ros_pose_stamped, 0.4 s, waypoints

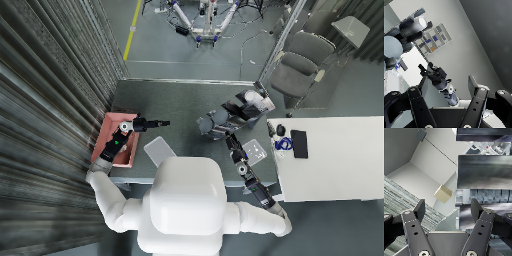R 409 -242 306, 96 29 0, 18 -59 -79, 69. L 417 88 402, 2 -99 13, -52 10 85, 67. Camera -15 -25 1223, 44 -1 -90, 1 -100 2
right_pose: {position: {x: 0.4089, y: -0.2420, z: 0.3060}, orientation: {x: -0.674, y: 0.213, z: -0.582, w: 0.401}}
right_gripper: {position: 0.0686}
left_pose: {position: {x: 0.4166, y: 0.0882, z: 0.4024}, orientation: {x: 0.636, y: -0.172, z: 0.210, w: 0.722}}
left_gripper: {position: 0.0671}

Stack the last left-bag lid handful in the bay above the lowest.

finished: true
